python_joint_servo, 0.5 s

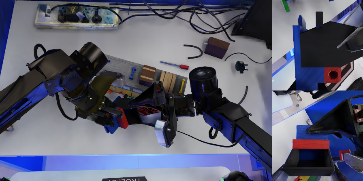R joints 28 67 41 -8 -57 -93, 202 -37 210, -1 95 -31, 48 28 83, 60. L joints -43 92 87 -77 28 -14, 177 35 203, -26 -43 -87, -43 -75 50, 20. Camera -4 10 856, 38 -7 -92, -4 -100 6
right.servo_j([0.490, 1.175, 0.719, -0.138, -0.992, -1.630])
right.gripper.move(0.060)
left.servo_j([-0.749, 1.601, 1.524, -1.344, 0.482, -0.248])
left.gripper.move(0.020)

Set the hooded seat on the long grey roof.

right.servo_j([0.488, 1.175, 0.719, -0.143, -0.998, -1.638])
right.gripper.move(0.019)
left.servo_j([-0.751, 1.600, 1.522, -1.342, 0.483, -0.245])
left.gripper.move(0.030)
